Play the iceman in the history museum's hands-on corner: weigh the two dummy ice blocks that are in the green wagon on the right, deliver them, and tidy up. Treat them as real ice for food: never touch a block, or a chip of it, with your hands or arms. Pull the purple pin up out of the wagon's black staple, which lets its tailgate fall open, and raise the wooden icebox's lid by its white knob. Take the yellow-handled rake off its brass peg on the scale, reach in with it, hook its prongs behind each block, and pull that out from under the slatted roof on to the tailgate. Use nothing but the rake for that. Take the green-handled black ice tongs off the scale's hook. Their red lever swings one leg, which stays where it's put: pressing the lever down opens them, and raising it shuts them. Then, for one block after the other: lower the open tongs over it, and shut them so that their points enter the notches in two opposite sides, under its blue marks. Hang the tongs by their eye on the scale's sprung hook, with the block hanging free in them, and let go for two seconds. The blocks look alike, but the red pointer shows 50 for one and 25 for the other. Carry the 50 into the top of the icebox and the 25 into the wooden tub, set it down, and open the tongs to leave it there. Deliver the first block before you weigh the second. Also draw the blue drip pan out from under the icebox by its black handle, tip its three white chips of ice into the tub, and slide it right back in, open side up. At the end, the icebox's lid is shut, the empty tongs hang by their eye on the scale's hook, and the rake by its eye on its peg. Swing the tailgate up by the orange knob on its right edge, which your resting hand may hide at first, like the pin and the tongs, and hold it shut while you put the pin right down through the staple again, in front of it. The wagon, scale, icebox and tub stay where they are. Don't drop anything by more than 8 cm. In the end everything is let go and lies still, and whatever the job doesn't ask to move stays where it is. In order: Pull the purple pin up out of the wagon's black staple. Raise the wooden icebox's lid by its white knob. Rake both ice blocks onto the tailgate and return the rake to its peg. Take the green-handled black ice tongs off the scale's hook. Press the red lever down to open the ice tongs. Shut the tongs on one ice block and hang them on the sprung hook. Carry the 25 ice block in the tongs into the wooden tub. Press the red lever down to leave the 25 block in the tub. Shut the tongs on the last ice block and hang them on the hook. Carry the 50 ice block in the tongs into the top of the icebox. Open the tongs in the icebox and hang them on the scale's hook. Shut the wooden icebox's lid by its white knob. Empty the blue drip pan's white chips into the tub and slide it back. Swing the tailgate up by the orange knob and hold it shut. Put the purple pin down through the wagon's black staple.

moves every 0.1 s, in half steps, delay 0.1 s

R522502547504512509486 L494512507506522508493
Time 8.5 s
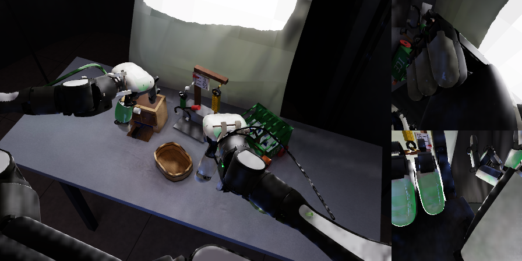C551 R513667362445583511483502402095 L466668399524596488552498585095

R545506592508522516486 L491518518513546518493
R568520618506526513477 L490522527517554518488
R571532619503526512483 L491520533517554514490
R563544616502522510476 L490520536521554512487
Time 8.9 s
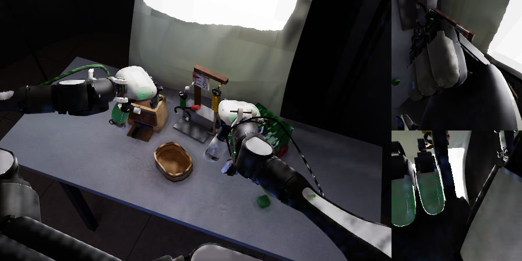C551 R522668381437574524466502406072 L464673402505600494579500561085

R559556614502518508483 L492518539522554510491
R556570606498516505476 L490518544527556510487
R553582601495514504483 L492516545526554508490
R530556561496508502490 L491518546529554506487
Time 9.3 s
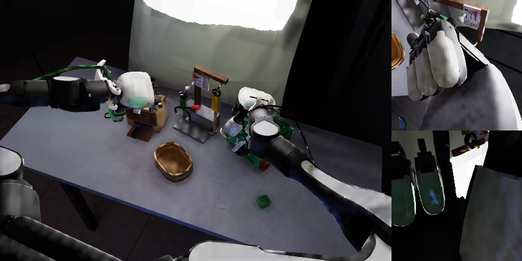C551 R532679402435569533455500411045 L462677409497599510596500527071

R512528525 L493518543528554503491
R495508504 L496522535522552496487
R495502503 L495522537528556498490
L490528531526554494487
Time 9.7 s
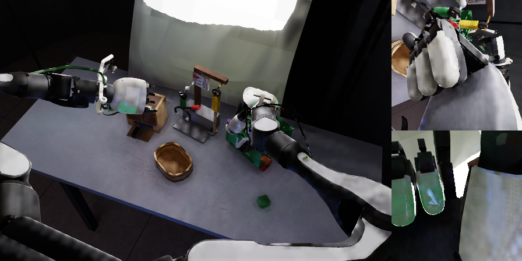C551 R534683405436570532454500411043 L460682417502595530599501489056

L486530526527556492491
L491522513513534494494
L501508506503512497500
L507498501
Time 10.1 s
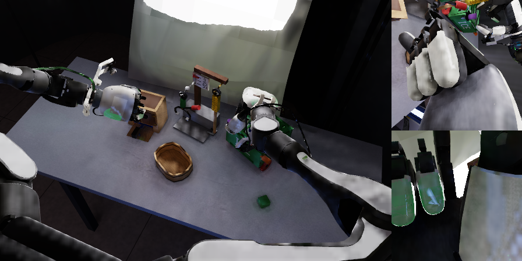C551 R534683405436570532454500411043 L457686420513591540594502466048

L506498499
L506498499
L504500500
hold
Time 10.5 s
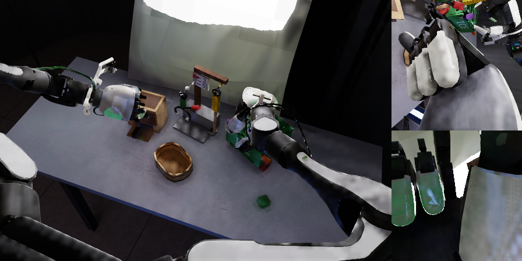C551 R534683405436570532454500411043 L458685420514591540594501465048

hold
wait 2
R498512505 L502516508
R494524511 L503534516
R487530510 L506544517
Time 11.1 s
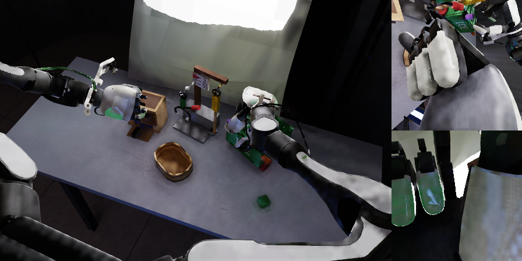C551 R533684406436570533454500411043 L459688422515590540594500465048

R482530508 L507544515
R486518504499498498460 L506526508498500501460
R494508501499500498460 L502512504498500501460
R500502500500500500473 L501502502500500500467
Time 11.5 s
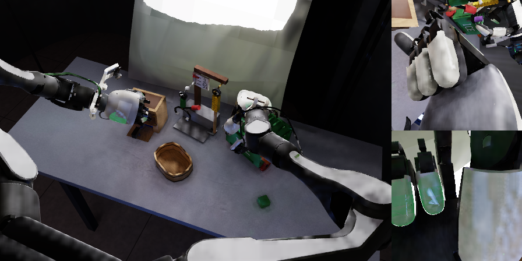C551 R530688407436570532455500411015 L459694424514591539594501465017

R502500499500500500489 L500498500500500500487
R502500499499500498489 L500500500500500500487
R503500501500500500489 L500500500500500500487
R500486500 L503470505
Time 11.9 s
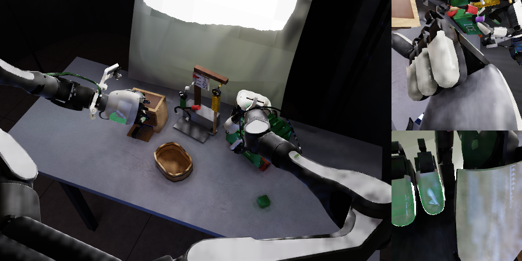C551 R530688407436570532455500411015 L459694424514591539594501465017

R502472499 L503442512
R503462501 L507424525
R503458503 L512422536507500497490
R503458501 L517432547507500497490
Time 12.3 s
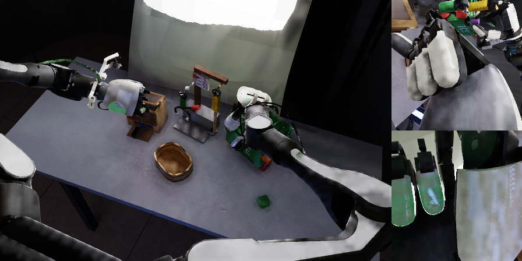C551 R531683407436570531455499410015 L460682427513592537594501465017

R503456501 L520442557
R503470501 L523456564
R501484502 L526466570
R497498497 L526480565
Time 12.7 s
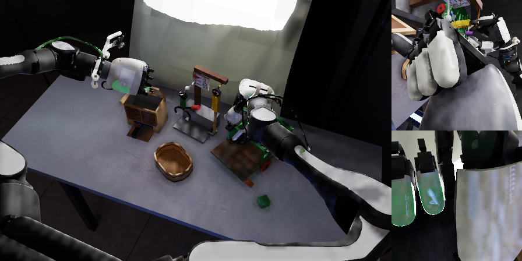C551 R531678407436570532455500411015 L464673437514591539594500465017

R495504494 L523492560
R495510494 L519498551
R498516496 L518502543
R501520497 L510502526
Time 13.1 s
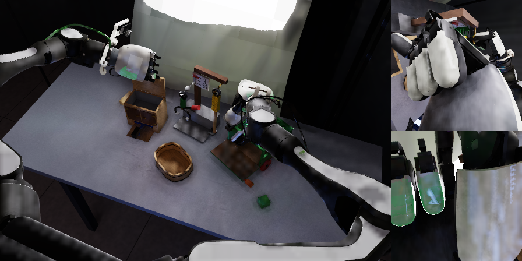C551 R530679407436570532455500411015 L468672447514591540594500465017

R499520498 L505502511
R499514498
R500506500
R500504500
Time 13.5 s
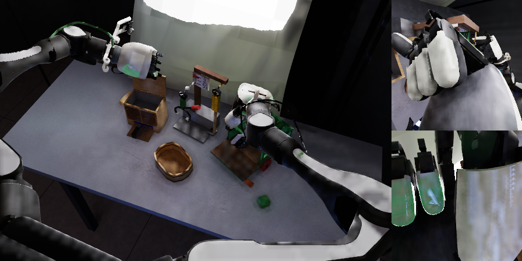C551 R531681406436570532455500411015 L468672448514591540594500465017

hold
R498514501
R499526503
R501534502
R501536502
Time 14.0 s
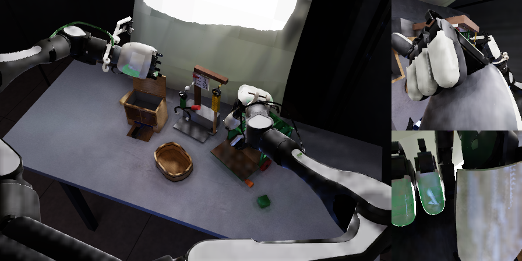C551 R531684407436569533454500411015 L468672448514591540594500465017

R501522502499500498529 L502500499500500500532
R500510500499500498529 L502500499500500500532
R500502500499500498523 L500500500500500500526
R500502500499500498514 L498500501500500500515
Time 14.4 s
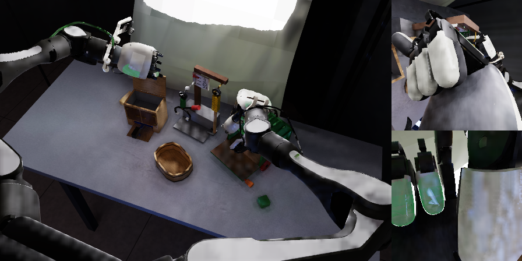C551 R531687407436570532455500411030 L469672448514591539594500465034

R498500501500500500509 L498500501500500500510
R498500501500500500507 L498500501500500500507
R500500500500500500506 L498500501500500500506
R500500500500500500505 L498500501500500500505
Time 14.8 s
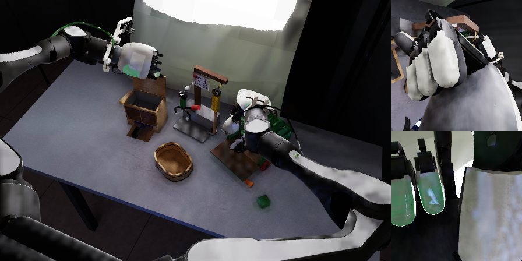C551 R530687407437570532455500411034 L469672448515591539594500465038

R500500500500500500505
R508474498 L496480491
R515448495501502502500 L493458481
R507446510503514512500 L491444476
R493460523502526519500 L489446476
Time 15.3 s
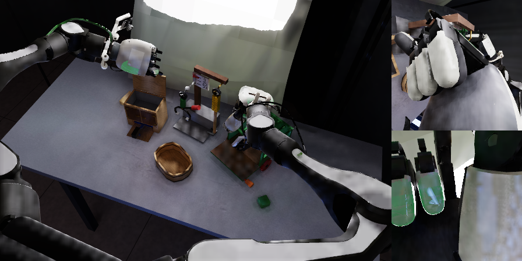C551 R533681407437569534452500412034 L468666446515591539594499465038

R478478528499530522500 L491468486
R466486531500530524500 L496488495
R465488534502530523500
R469490534501530522500
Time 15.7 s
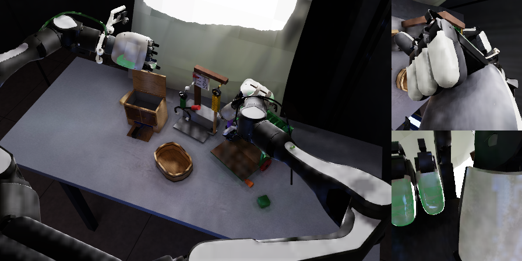C551 R528678413435559548435490425034 L467661445515590540594499466038

R473494532499526518500
R470498531500522515500
R470508530502512508500
R470516525
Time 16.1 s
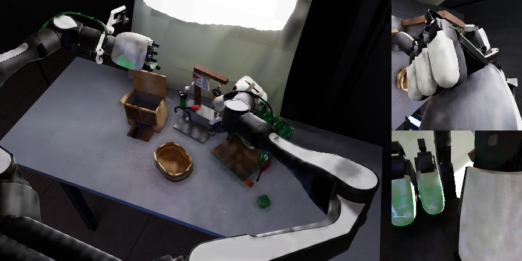C551 R524677419437552558426483435034 L467661444515590540594499465038

R481514516
R492508506
hold
hold
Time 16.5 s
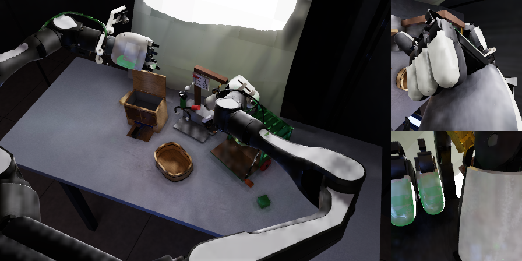C551 R521679420437552558426482435034 L467661444515590540594499465038

hold
hold
R502500499500500500464
R500502500500500500464
R500502500500500500477
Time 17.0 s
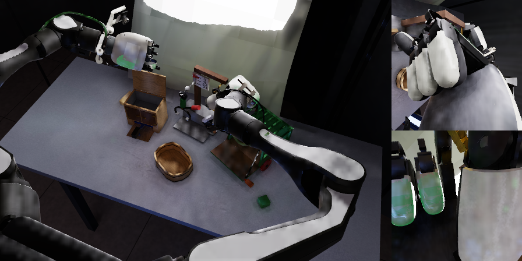C551 R521679420437552558426482435017 L467661444515590540594499465038

R502500499500500500486
R502500499498500501486
R500500500498500501486
R499490498
R498482496
R492478488
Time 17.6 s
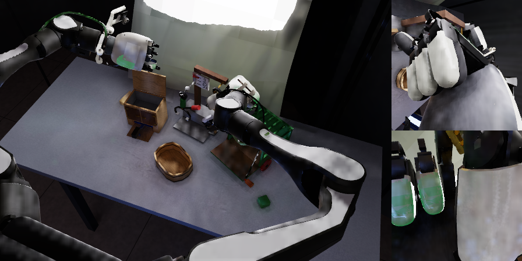C551 R521678420437552558426481436017 L467661444515590540594499465038

R487478482
R473484466
R466486456
R455482431505480482490
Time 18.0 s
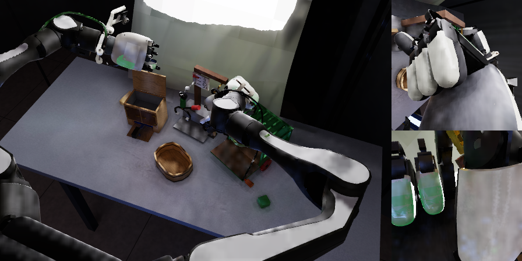C551 R518676415438552558425482436017 L467661444515590540594499465038

R448472412507460464490
R447472401509454454490
R453474403510456456490
R461480410511458453490
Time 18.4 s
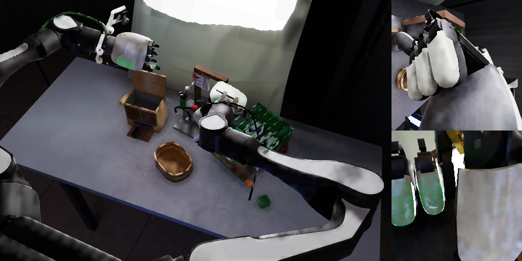C551 R509671398441567545444506418017 L467661444515590540594499465038

R467488414510460451490
R471494423511462448490
R474498430511464448490
R479506441511468448490
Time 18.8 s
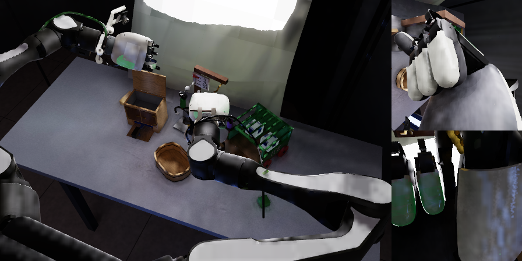C551 R505669385459583538473529408017 L467661444515590540594499465038

R484512450510470447490
R487524462511472444490
R486532469510472445490
R487550477506474442490
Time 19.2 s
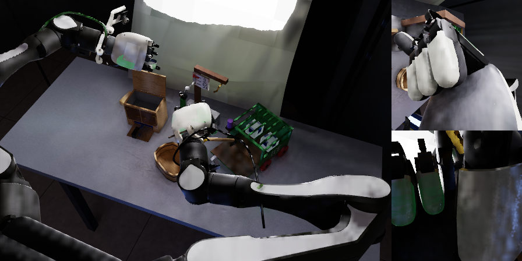C551 R505673377492591542509542410017 L467661444515590540594499465038

R488560484504476443490
R485582487504476443490
R487598486504478441490
R487618477499480441490
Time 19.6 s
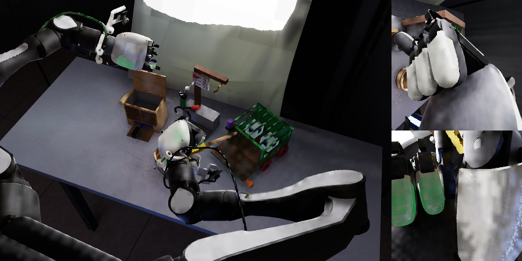C551 R504685376519586547536538415017 L467661444515590540594499465038

R484630470496482444490
R485588476496488469490
R489542485496496491490
R495502498
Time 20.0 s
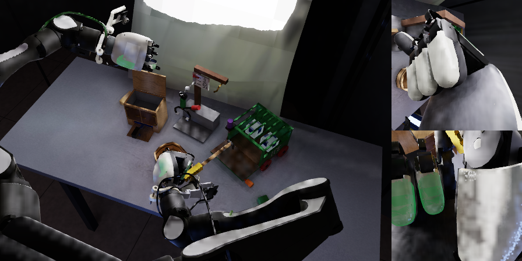C551 R503702372536581547551525418017 L467661444515590540594499465039

R496494502
R496496502
R496496502
R496496502
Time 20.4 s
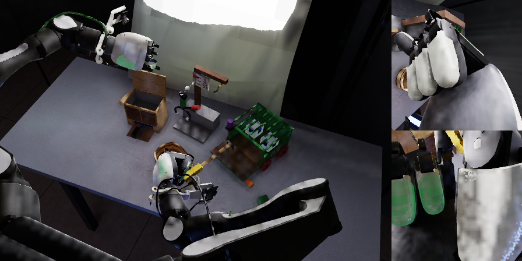C551 R503702372536580547551526418017 L467661444515590540594499465039

hold
hold
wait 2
R512498516488496492490
R521496532475492485490
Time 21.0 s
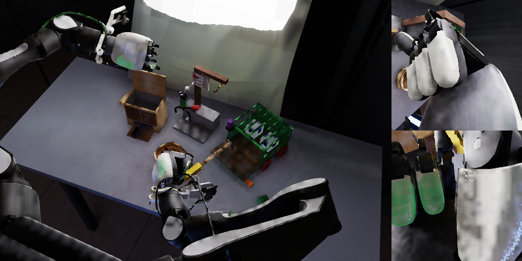C551 R502702373537581546552522418017 L467661444515590540594499465039

R535490543482494491490
R545488545
R558490550
R569494554
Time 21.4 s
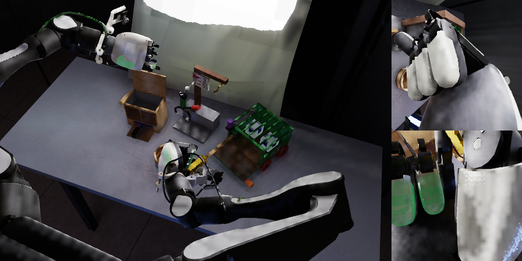C551 R508701380538584540556513418017 L467661444515590540594499465039

R576494559
R580494562
R582496563
R582496563
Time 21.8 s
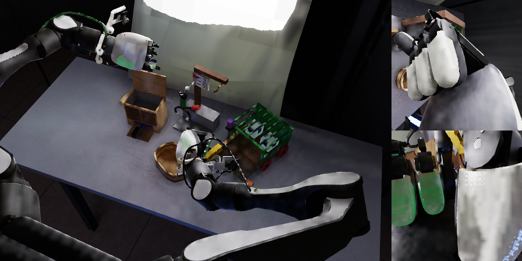C551 R521701391538584540556514418017 L467661444515590540594499465039

R569498549
R553500537
R529500520
R512500508
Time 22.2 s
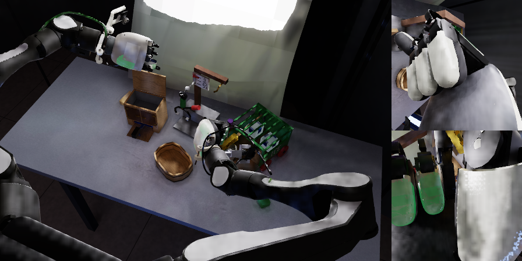C551 R531701399540583540555514417017 L467661444515590540594499465039

R503502501494500507490
R502504499487500515490
R505502502484500518490
R510500502483500517490
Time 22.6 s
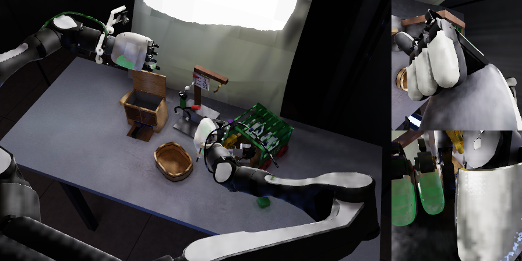C551 R529702398531589534555513417017 L467661444515590540594499465039

R512498503491500509490
R510498502
R495502494
R480506485
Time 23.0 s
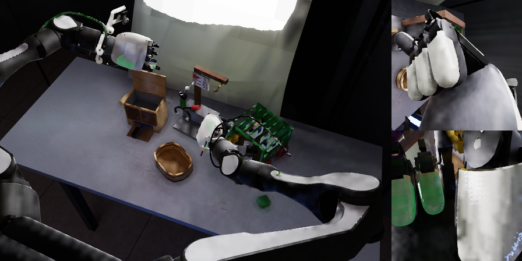C551 R530701399528591531554512417017 L467661444515590540594499465039

R463506469
R447506456
R434508449
R431506446
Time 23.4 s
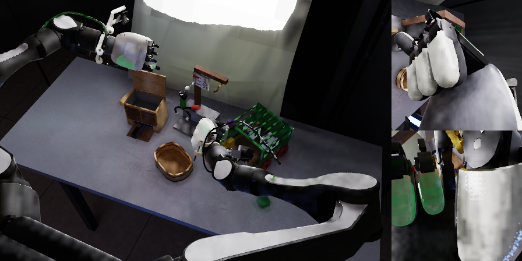C551 R524701393530590532553512416017 L467661444515590540594499465039

R433506445
R433506445
R435506446
R434506447
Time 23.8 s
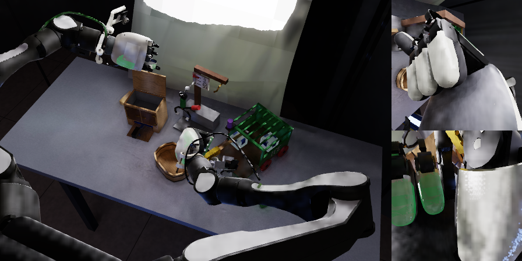C551 R512701383530590532553512416017 L467661444515590540594499465039

R442506452
R450506459
R469506475
R485504487
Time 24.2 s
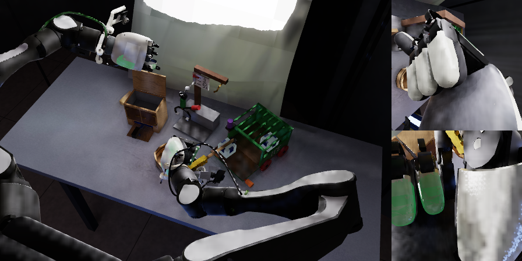C551 R505701378529591531554512416017 L467661444515590540594499465039

R499500498
R509496505
R508492503510500489490
R505488502522502476490
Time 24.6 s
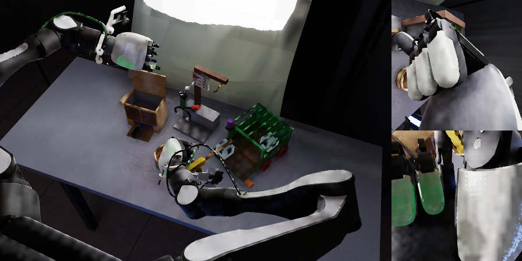C551 R506700379531589533554512417017 L467661444515590540594499465039

R519496469518500487490
R534510436508496503490
R562510420505498506490
R577506420506500504490
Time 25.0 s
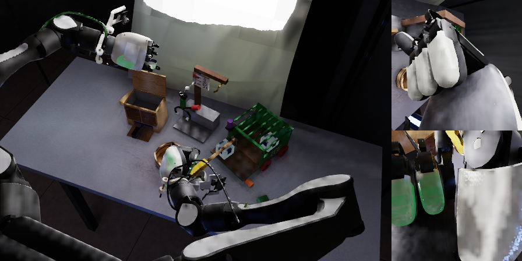C551 R512700369531584544555522420017 L467661444515590540594499465039

R553504449
R528504476
R506500495
hold
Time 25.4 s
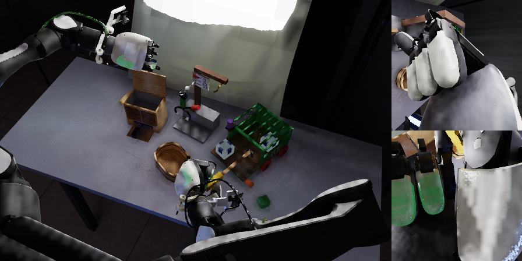C551 R517700364531584544555522419017 L467661444515590540594499465039

hold
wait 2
R499502498492500493490
R497506499484498485490
R509504514488498492490
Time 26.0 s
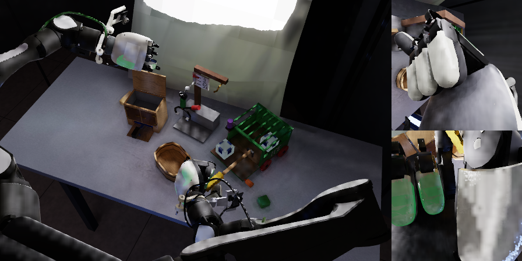C551 R518701363537584539556514418017 L467661444515590540594499465039

R525498530
R551492547
R568492557
R575492562505502496490
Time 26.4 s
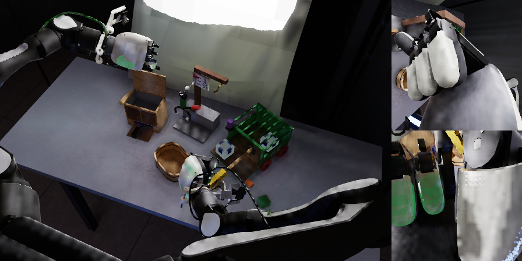C551 R524701371534586538557513419017 L467661444515590540594499465039

R578494563
R580494564
R581494566
R566496553
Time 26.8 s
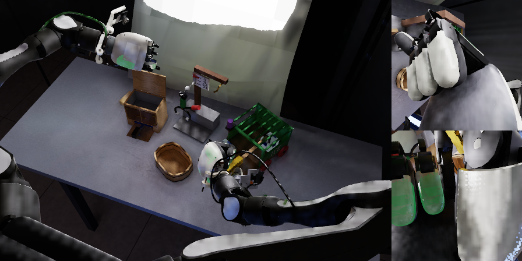C551 R535701381534586539557514419017 L467661444515590540594499465039

R552498540502502495490
R528500522
R511500510
R502500504493500508490
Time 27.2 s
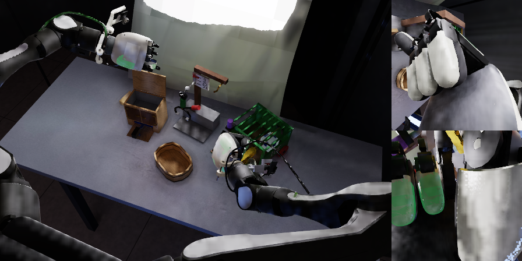C551 R542701386535586538557513419017 L467661444515590540594499465039

R501504502487500515490
R504500505485500516490
R510498507484500514490
R511496506491500509490
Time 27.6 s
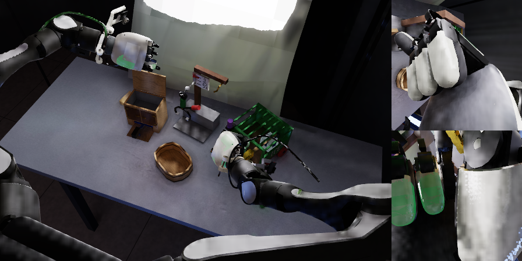C551 R540702386525592530556512418017 L467661444515590540594499465039

R511498504
R495502494
R480504485
R461506472
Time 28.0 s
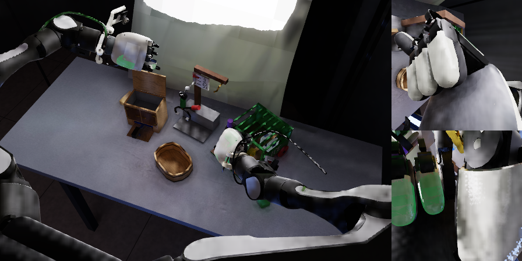C551 R541702385525592529555511417017 L467661444515590540594499465039

R447506461
R436506453
R433504450
R434504447
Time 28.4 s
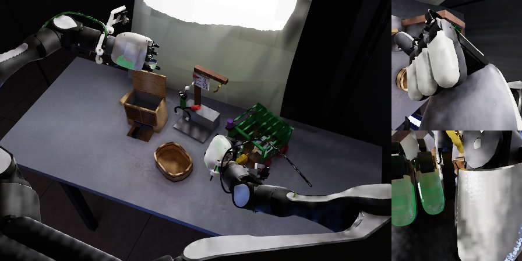C551 R532702378526592530555511417017 L467661444515590540594499465039

R434504449
R434506449
R435506451
R442504456
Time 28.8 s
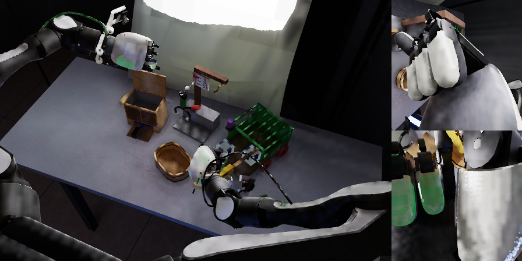C551 R522702369526592529555511417017 L467661444515590540594499465039

R451504461
R469504477
R483504488
R501500502
